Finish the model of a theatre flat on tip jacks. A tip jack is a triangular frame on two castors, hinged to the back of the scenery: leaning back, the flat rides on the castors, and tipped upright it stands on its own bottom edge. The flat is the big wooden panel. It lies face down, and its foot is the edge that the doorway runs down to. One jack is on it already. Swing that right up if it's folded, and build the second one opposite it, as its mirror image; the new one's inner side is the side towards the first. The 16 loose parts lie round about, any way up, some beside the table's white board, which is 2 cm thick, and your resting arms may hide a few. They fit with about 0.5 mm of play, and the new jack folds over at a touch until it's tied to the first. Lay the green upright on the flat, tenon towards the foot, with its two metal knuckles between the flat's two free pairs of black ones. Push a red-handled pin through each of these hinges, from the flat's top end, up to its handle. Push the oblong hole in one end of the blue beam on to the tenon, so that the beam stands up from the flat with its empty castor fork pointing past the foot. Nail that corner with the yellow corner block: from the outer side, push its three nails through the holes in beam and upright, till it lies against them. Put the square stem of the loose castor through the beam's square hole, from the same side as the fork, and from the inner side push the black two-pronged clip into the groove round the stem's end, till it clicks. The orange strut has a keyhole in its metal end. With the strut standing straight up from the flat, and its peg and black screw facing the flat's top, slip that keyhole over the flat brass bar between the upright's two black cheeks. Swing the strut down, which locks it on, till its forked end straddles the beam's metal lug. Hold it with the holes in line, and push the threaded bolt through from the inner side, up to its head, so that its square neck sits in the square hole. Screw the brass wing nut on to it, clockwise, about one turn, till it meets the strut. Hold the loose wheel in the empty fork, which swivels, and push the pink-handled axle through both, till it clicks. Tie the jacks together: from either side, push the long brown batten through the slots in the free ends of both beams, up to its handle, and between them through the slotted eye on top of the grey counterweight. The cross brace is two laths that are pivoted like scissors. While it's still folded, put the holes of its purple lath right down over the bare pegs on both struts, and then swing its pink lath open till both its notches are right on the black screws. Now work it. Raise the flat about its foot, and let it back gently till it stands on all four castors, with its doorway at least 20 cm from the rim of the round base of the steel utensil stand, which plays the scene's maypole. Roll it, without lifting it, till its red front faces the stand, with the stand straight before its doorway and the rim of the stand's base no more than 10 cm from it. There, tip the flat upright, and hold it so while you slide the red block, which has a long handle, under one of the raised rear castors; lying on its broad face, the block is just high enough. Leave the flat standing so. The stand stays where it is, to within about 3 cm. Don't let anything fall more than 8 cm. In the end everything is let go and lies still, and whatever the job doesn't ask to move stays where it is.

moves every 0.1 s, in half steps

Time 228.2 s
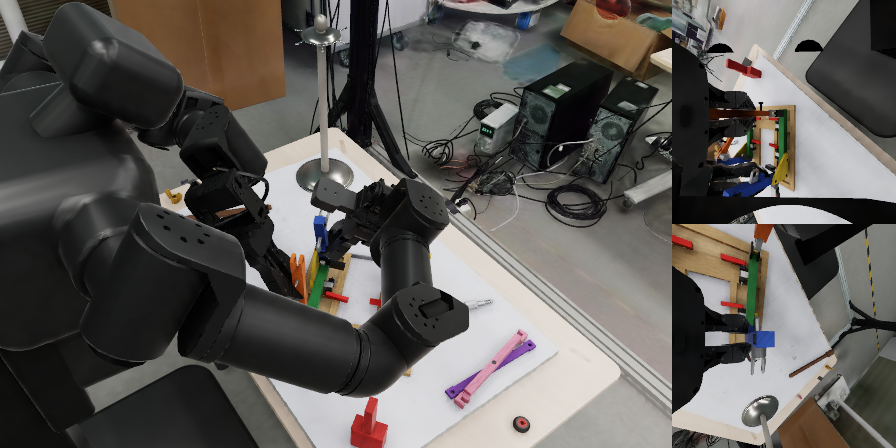C544 R497723460455583532517473595018e517653353 L484706417549587490520500598014e419660488

R496506498 Le502492506
R496508496 Le504490506
R496508496 L502498506
R498506498 L502498504
R496506498
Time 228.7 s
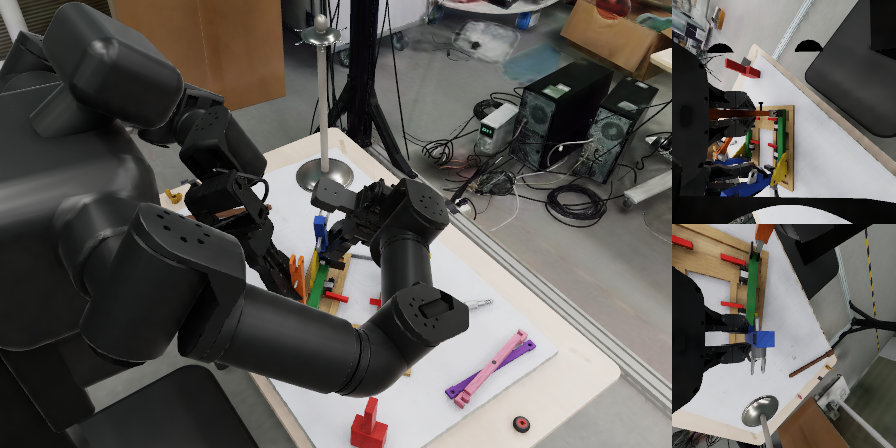C544 R497723460455583532517473595018e517653353 L484707417548587490520501598014e419659489

R496508496
R496508496
R498506498
R496506498
R496508496
R496508496
R498506498
R496506498 L500504500
R496508496 L500508500
R496508496 L498512500
R498506498 L498514500
R496506498 L496514500
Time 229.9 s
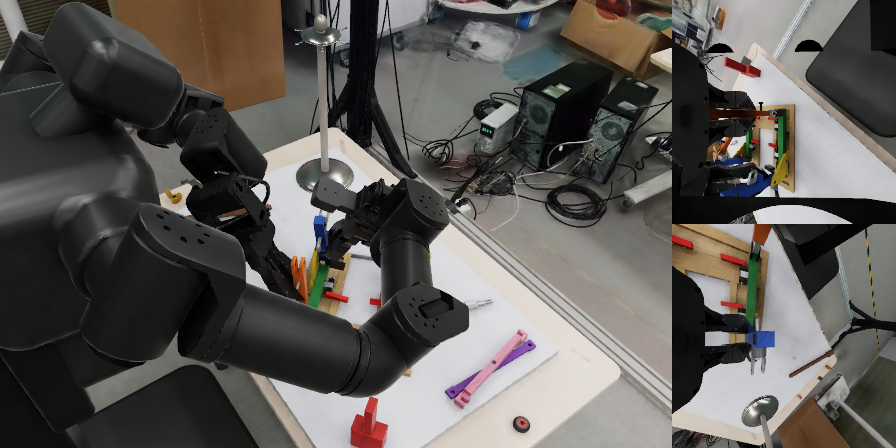C544 R497723460455583532517473595018e517653353 L485708417549587490520500598014e419660489

R496508496 L496516498e500496504
R496508496 L498518500e500496504
R498508498 L500516502
R496506498 L498514502
R496506498 L498516502
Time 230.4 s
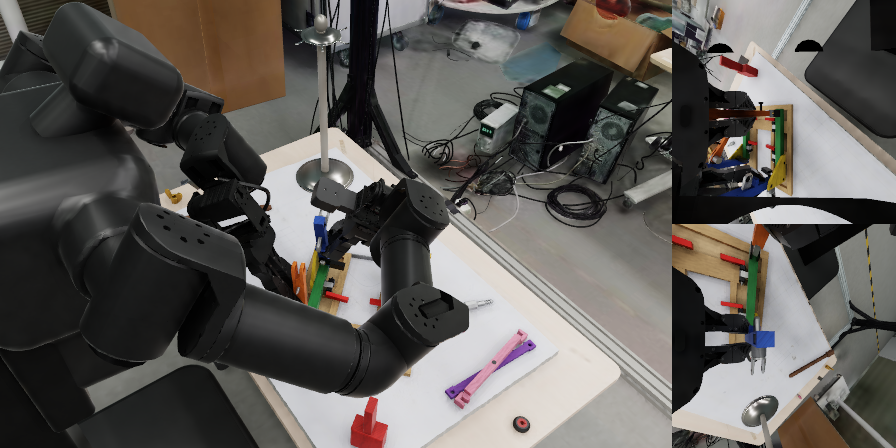C544 R497723460455583532517473595018e517653353 L484711417549587490520500598014e418660489

R498508498 L498512502
R498508496 L498512500
R498506496 L498514500
R496506498 L498510500
R496508498 L498506500
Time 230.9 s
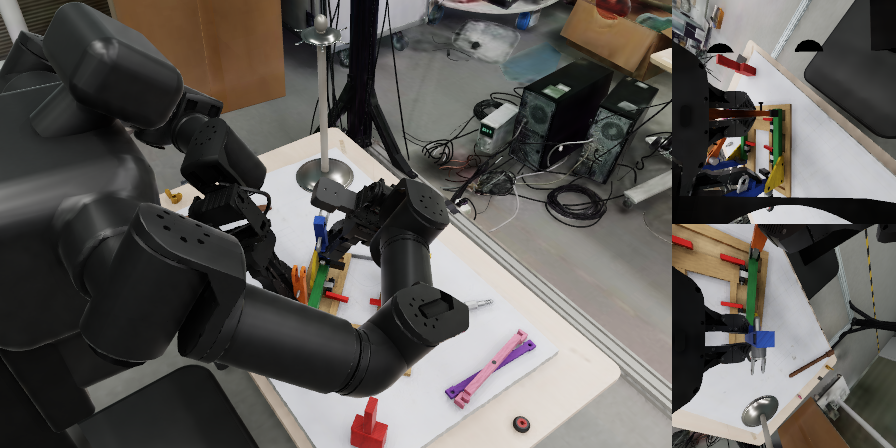C544 R497723460455583532517473595018e517653353 L484713417549587490520500598014e417660490

R498508496
R498506496 L498502500
R498506498 L498500500
R496508498
R496508496
R498506496
R498506498
R496508498
R496508496
R496506496
R498506498
R496508498
R496508496
R498506496
R498506498
R496508498
R496508496 L501500512484502503490
R496506496 L502500522468502506490
R498508498 L502502528464500507490
R496508498 L504504528464500507490
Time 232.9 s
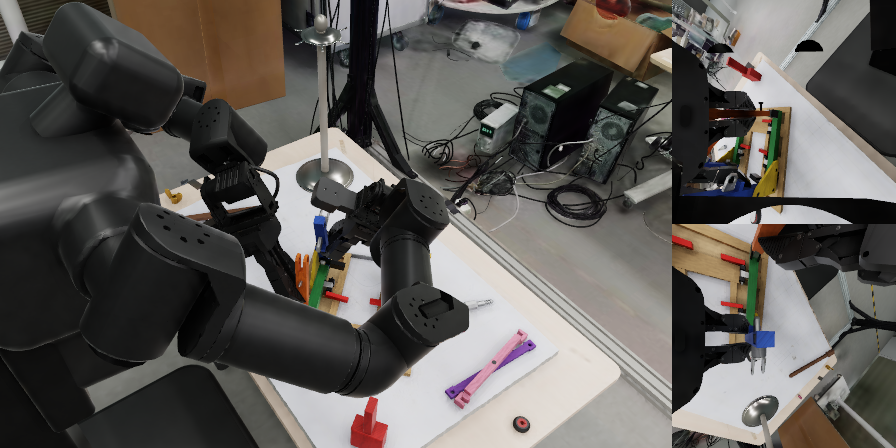C544 R497723460455583532517473595018e517653353 L485714421545584471521522595014e408656496

R496506496 L504506528465500509490
R496506496 L504508528465500509490
R496508496 L504512526462500507490
R496508498 L506514526463500509490
R496506498 L504514524467500509490
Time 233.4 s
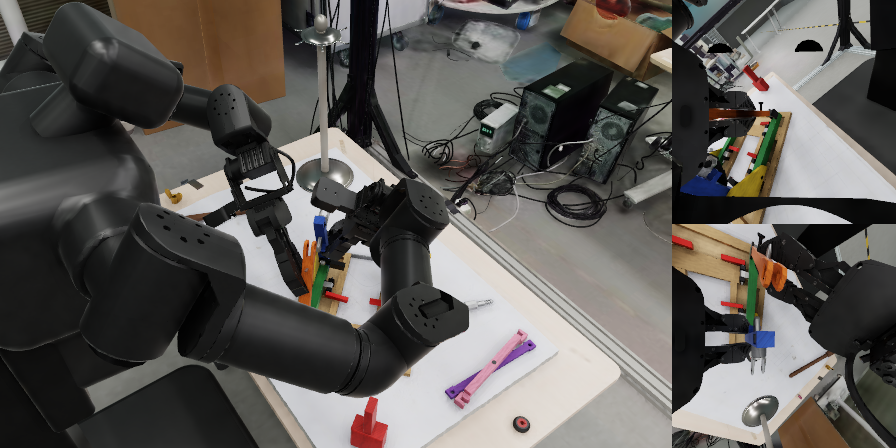C544 R497723460455583532517473595018e517653353 L486716427539573443519554582014e399652500

R498506496 L504512520472498506490
R496506496 L503510516478498506490
R496508498 L501506510488500503490
R496508498 L501506508490500503490
R496506496 L503508508486500503490
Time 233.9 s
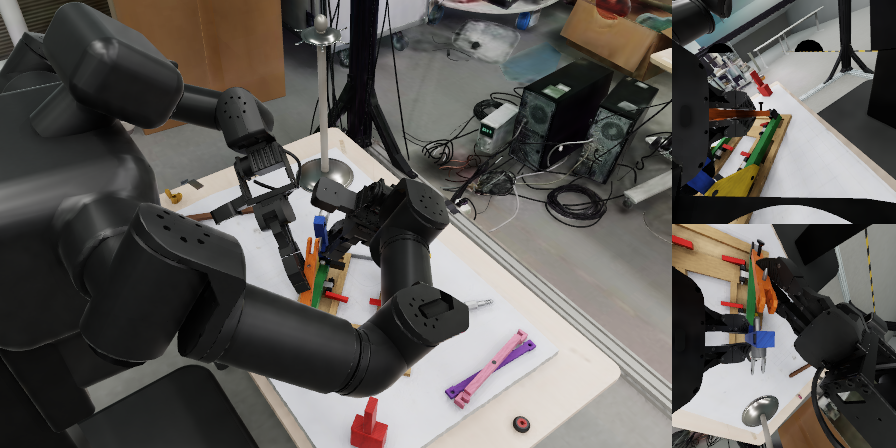C544 R497723461455583532517473595018e517653353 L487718430537564432516567572014e398652500

R498506496 L503510510484500503490
R496506496 L503510510484500503490
R496508496 L503508508488500503490
R496508496 L502504504
R496506496
